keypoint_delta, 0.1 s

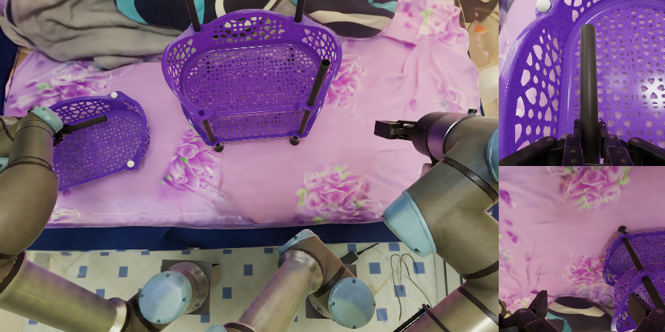R 302 578 244, 4 87 50, -100 1 5, 88. L -670 956 400, 32 89 34, 31 24 -92, 20. Camera 1034, -3 96 27, 100 3 0

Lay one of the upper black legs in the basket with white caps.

L500505500494495518506504482
